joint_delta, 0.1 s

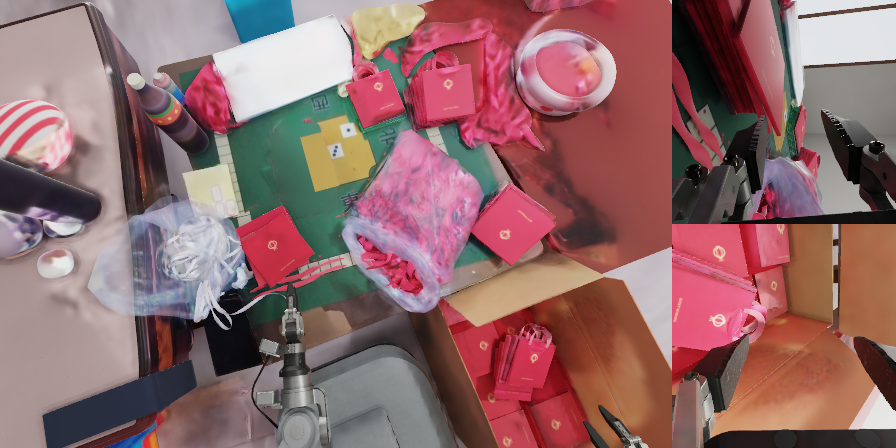R joints 15 -63 -126 93 -50 21 44, -89 -520 131, 73 -13 -67, 66 -12 74, 79. L joints 79 -67 18 -99 -106 -35 13, 394 19 109, 95 -25 -21, 20 -5 98, 39. Camera 365 -84 859, 19 -7 -98, -34 -94 0

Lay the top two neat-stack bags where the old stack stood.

R500500500500500500500501 L511442456629490559647501
